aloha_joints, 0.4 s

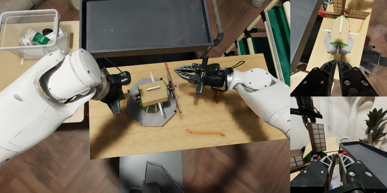R joints 5 -45 -42 -66 100 -27 54, 549 -117 258, 29 94 -20, 96 -30 1, 2. L joints -25 -48 21 -92 -58 58 -55, 454 100 303, 7 -27 -96, -95 -32 3, 1. Camera 308 22 861, 24 -1 -97, -4 -100 0
[-0.439, -0.832, 0.365, -1.605, -1.004, 1.011, -0.953, 0.01, 0.087, -0.778, -0.730, -1.144, 1.754, -0.466, 0.949, 0.03]

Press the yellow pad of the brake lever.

[-0.521, -0.900, 0.465, -1.589, -1.098, 0.973, -0.903, 0.02, 0.088, -0.778, -0.730, -1.144, 1.755, -0.466, 0.950, 0.02]
